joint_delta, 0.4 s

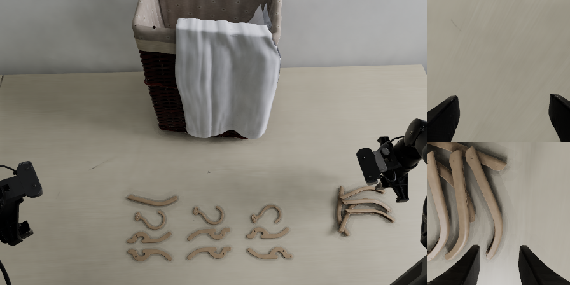R joints -21 110 -69 1 53 -115, 321 -428 68, 1 0 -100, 100 4 1, 34. L joints 30 84 -48 1 58 88, 205 427 124, 2 2 -100, -84 -54 -2, 79. Camera -2 3 855, 48 -1 -88, 0 -100 1

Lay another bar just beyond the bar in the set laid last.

R499527523501452498490 L500500500500500500501
